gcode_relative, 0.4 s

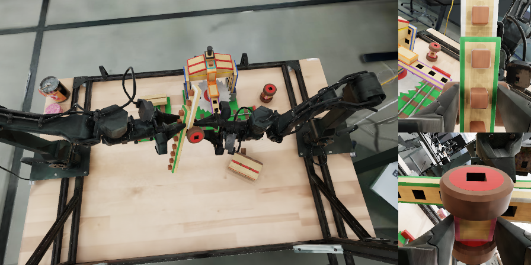R 4 -22 235, 8 99 10, 48 -12 87, 31. L 10 27 280, 22 -94 -26, -87 -31 38, 31. Camera -261 -15 890, 36 -2 -93, -9 -100 -2

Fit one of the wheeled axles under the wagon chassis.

T1 G91 G1 X-1.5 Y3.2 Z1.9 A0.0 B0.0 C0.0 S0.0
T2 G91 G1 X1.2 Y0.2 Z0.9 A0.0 B0.0 C0.0 S0.0
